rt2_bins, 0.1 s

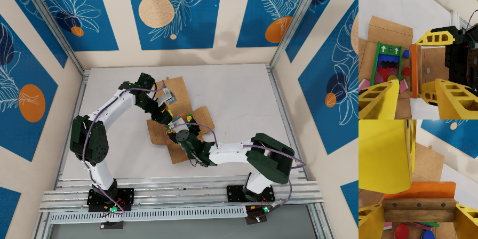R 284 -7 135, 90 27 -34, 39 -85 36, 80. L 298 35 172, -15 -74 -66, -87 -22 45, 46. Camera -170 -9 956, 50 1 -86, -2 -100 -2

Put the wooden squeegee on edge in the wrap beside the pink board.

0 128 128 128 128 128 128 67 128 126 127 127 128 129 127
